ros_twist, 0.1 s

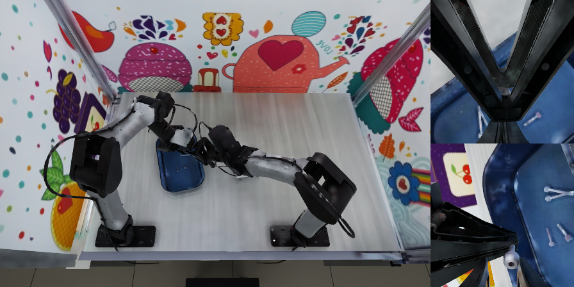R 275 79 127, 31 78 -54, -18 -51 -84, 23. L 289 110 106, -22 -48 -85, -92 39 2, 4. Camera -90 0 901, 46 -1 -89, 0 -100 1

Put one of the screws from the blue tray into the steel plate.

right_twist: {linear: {x: -0.003, y: 0.000, z: 0.010}, angular: {x: 0.00, y: 0.00, z: 0.00}}
right_gripper: {position: 0.022}
left_twist: {linear: {x: -0.001, y: 0.002, z: -0.004}, angular: {x: 0.03, y: 0.00, z: 0.00}}
left_gripper: {position: 0.000}
